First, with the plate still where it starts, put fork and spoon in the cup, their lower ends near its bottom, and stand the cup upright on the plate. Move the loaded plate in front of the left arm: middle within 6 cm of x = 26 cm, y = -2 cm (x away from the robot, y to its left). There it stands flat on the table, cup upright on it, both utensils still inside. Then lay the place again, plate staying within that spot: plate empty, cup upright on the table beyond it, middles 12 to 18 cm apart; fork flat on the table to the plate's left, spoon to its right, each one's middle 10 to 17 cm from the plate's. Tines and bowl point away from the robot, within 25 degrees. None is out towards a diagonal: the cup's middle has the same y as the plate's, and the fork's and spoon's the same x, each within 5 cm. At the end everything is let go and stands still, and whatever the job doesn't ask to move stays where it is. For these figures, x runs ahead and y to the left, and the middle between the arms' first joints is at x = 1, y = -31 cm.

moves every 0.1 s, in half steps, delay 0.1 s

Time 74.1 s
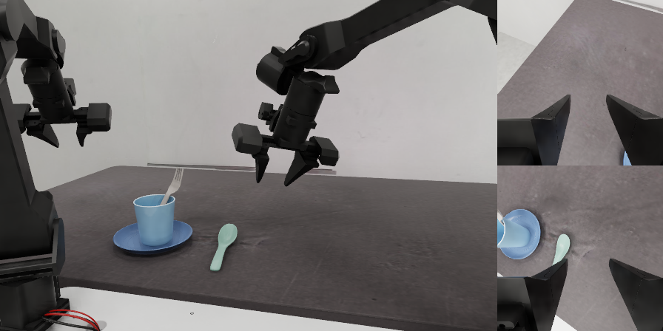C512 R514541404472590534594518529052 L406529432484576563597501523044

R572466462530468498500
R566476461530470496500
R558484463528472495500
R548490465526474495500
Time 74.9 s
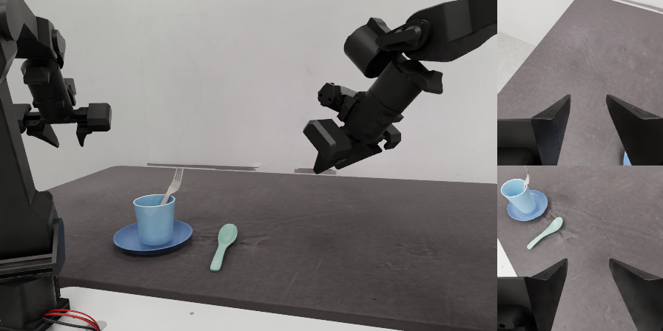C512 R534533392460577550577499564052 L406529432484576563597501523044

hold
hold
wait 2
L514500499502506500500
L554500496505522503500
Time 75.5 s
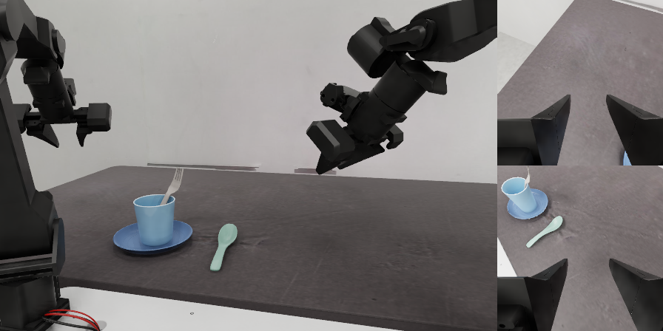C512 R535533392460576550577498564052 L406529432484576563597501523044

L606504489509542504500
L646510473513560506500
L663516456518570507500
L665522437520574507500
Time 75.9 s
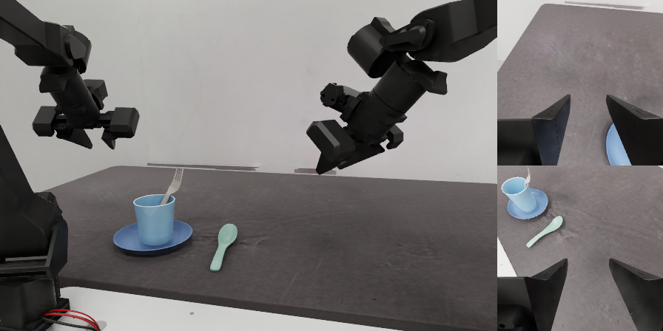C512 R535533392460576550577498564052 L428530428503571571600504492044

L651526425519572505500
L624526422516564501500
L591522432514550501500
L553516458510530500500
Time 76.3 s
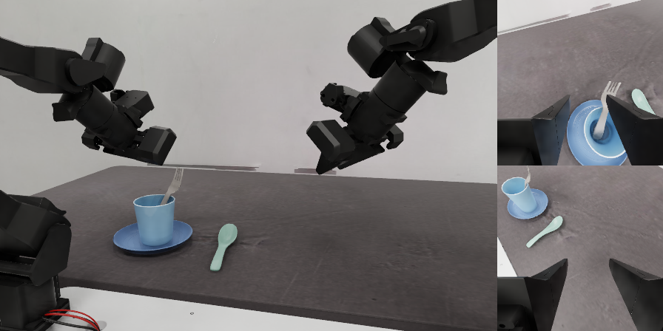C512 R535533392460576550577498564052 L456535414536562570585510448044

L521506484504512499500
hold
hold
hold
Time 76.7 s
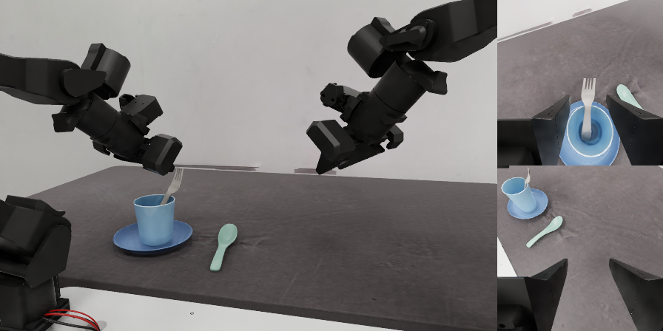C512 R535533392460576550577498564052 L461536410542560568580511441044

hold
L505508507
L509516515502498502500
L511522516
L509522517501496504500
L506516513
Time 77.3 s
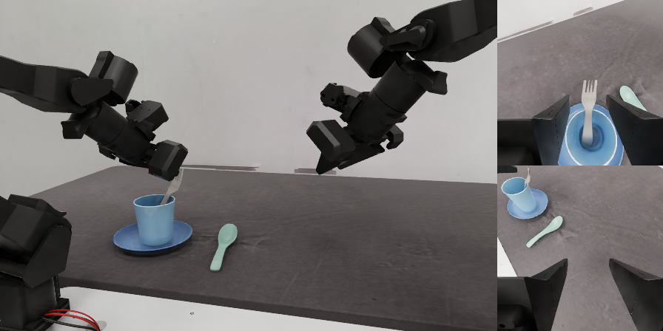C512 R535533392460576550577498564052 L463539413541560569580513441044

L506516513500498502495
L509520515500498502495
L512522518502496502500
L512522518
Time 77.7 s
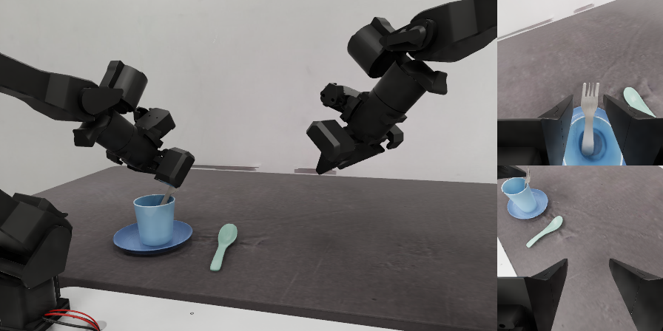C512 R535533392460576550577498564052 L465543416539560570580514442037

L508516513
L503508504500498500471
L500502500500498500471
L500502500500500500484
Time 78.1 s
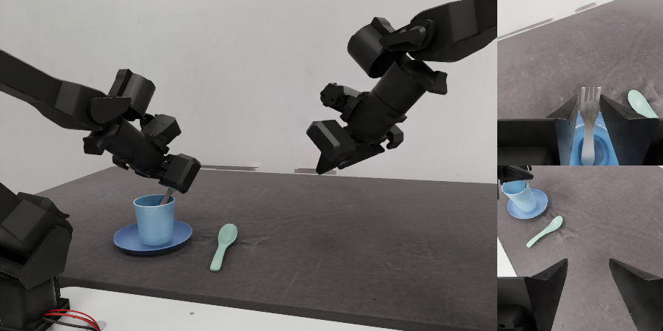C512 R535533392460576550577498564052 L466545418538559571581515444022

L498500500500500500491
L498502500498500500491
L500502500498500502491
L500488500502500500490
